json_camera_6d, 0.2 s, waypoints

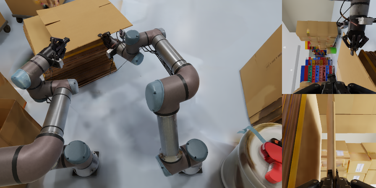R -250 -359 1227, -76 -54 36, 0 -57 -82, 6. L -375 -270 996, 40 -71 58, -3 62 79, 1. Camera 1211, 1 -57 -82
{"right": {"position": [-0.250, -0.359, 1.227], "rotation": [-0.647, 0.627, -0.433, 0.004, -0.566, -0.825], "gripper": 0.006}, "left": {"position": [-0.375, -0.270, 0.996], "rotation": [0.917, 0.331, -0.224, -0.031, 0.618, 0.786], "gripper": 0.001}}

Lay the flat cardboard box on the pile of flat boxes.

{"right": {"position": [-0.339, -0.315, 1.203], "rotation": [-0.672, 0.609, -0.421, 0.004, -0.566, -0.825], "gripper": 0.000}, "left": {"position": [-0.375, -0.270, 0.996], "rotation": [0.917, 0.331, -0.223, -0.031, 0.617, 0.786], "gripper": 0.000}}
